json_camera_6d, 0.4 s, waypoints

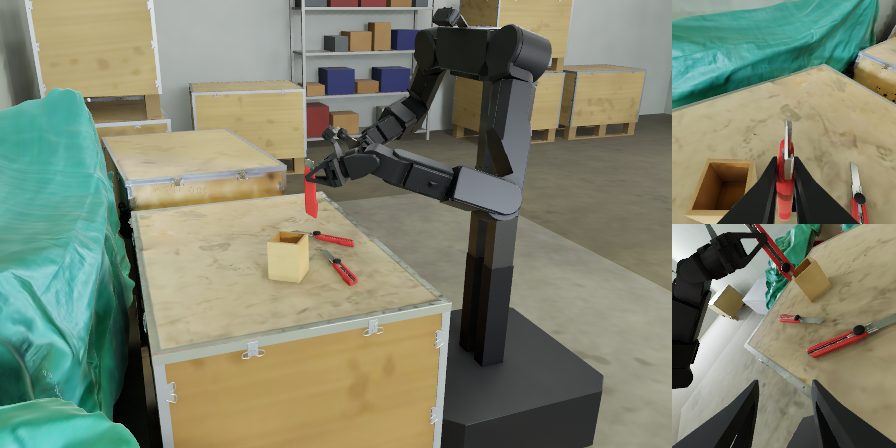R 64 -167 1775, -21 57 -80, -69 49 53, 40. L -63 -118 1469, -90 23 37, 26 -41 88, 12. Base. Camera 628, 0 -94 -34
{"right": {"position": [0.064, -0.167, 1.775], "rotation": [-0.692, -0.661, -0.289, -0.691, 0.491, 0.530], "gripper": 0.040}, "left": {"position": [-0.063, -0.118, 1.469], "rotation": [-0.351, -0.885, -0.306, 0.257, -0.406, 0.877], "gripper": 0.012}, "base": [0.000, 0.000, 0.000]}

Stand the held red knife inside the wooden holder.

{"right": {"position": [0.064, -0.167, 1.775], "rotation": [-0.692, -0.662, -0.290, -0.692, 0.491, 0.529], "gripper": 0.040}, "left": {"position": [-0.120, -0.080, 1.391], "rotation": [-0.336, -0.891, -0.307, 0.255, -0.399, 0.881], "gripper": 0.000}, "base": [0.000, 0.000, 0.000]}
